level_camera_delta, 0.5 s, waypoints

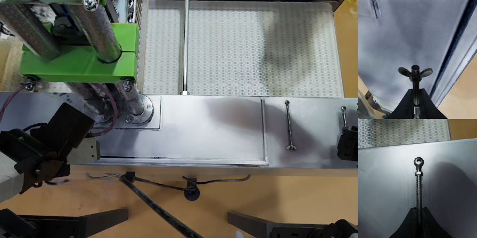R 392 660 148, 7 81 58, 99 -1 -11, 5. L -286 652 110, -37 88 29, 6 33 -94, 5. Camera 696, 0 97 26, 100 0 0

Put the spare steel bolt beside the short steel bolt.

R491510508506491502529 L579490506497521499495
